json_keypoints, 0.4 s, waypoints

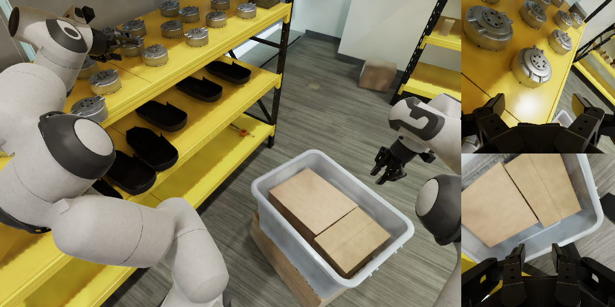R 635 -51 162, -26 24 -94, -77 -64 5, 35. L 348 784 506, 83 -2 -55, 36 -73 58, 85. Camera -202 -15 959, 57 40 -72, 58 -82 -1
{"right": {"points": [666.4, -80.0, 274.2, 656.7, -33.6, 160.5, 614.2, -69.1, 163.2]}, "left": {"points": [248.6, 786.7, 572.4, 367.5, 745.3, 536.1, 329.4, 822.2, 475.6]}}

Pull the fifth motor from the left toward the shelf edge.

{"right": {"points": [666.5, -80.1, 274.3, 656.9, -33.5, 160.7, 614.0, -69.3, 163.4]}, "left": {"points": [306.2, 797.2, 573.1, 425.7, 759.0, 535.6, 385.3, 835.4, 475.9]}}
